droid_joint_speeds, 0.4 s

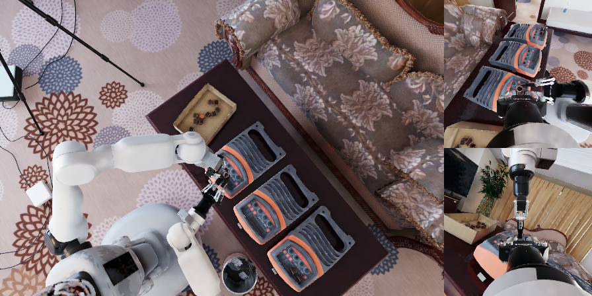R joints 13 62 -64 114 67 -23 64, 593 82 164, 94 34 -9, 34 -82 46, 20. L joints 105 70 -56 -80 -102 25 45, 594 88 170, 22 -41 -89, -91 -40 -4, 21. Camera 500 -24 1447, 11 16 -98, 84 -55 0

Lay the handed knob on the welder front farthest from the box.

[0.00, 0.00, 0.00, 0.00, 0.00, 0.00, 0.00, 0.94, -0.01, -0.01, 0.01, -0.03, -0.01, -0.01, -0.03, 0.67]
